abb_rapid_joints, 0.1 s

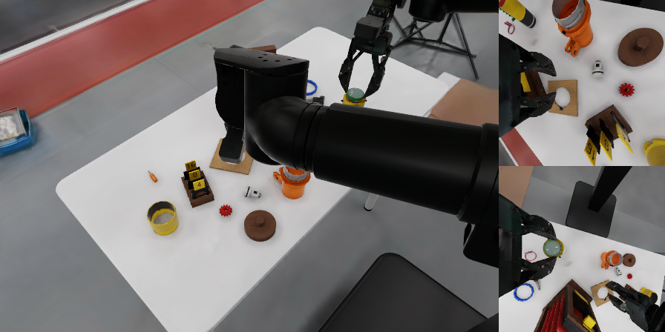R joints -53 -56 59 -114 6 35 83, 411 -195 179, -8 25 -96, 97 25 -1, 45. L joints 95 162 73 -63 -108 -50 17, 549 75 56, 14 -22 -97, 85 53 0, 45. Camera 73 535 789, 45 -44 -77, -70 -71 0
T_ROB_R: MoveAbsJ [-52.5,-56.3,58.5,-114.0,5.6,35.5,82.7], vmax, fine, tool0;
T_ROB_R: g_MoveTo 45.3;
T_ROB_L: MoveAbsJ [94.8,162.4,72.9,-62.6,-107.8,-50.4,16.7], vmax, fine, tool0;
T_ROB_L: g_MoveTo 44.6;

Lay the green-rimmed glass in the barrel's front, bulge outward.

T_ROB_R: MoveAbsJ [-52.3,-56.2,58.7,-113.7,5.7,35.2,82.4], vmax, fine, tool0;
T_ROB_R: g_MoveTo 0.0;
T_ROB_L: g_MoveTo 43.3;
